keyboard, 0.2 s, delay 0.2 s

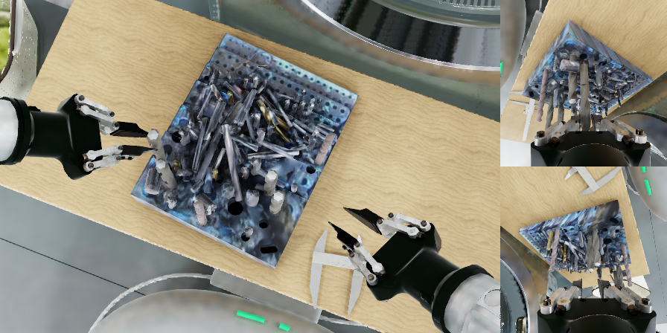R 106 730 97, -49 70 51, -72 -1 -69, 23. L -124 763 196, 66 74 12, -18 0 98, 16. Camera 1221, 0 98 21, 100 0 0

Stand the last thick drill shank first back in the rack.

L> f7 x16
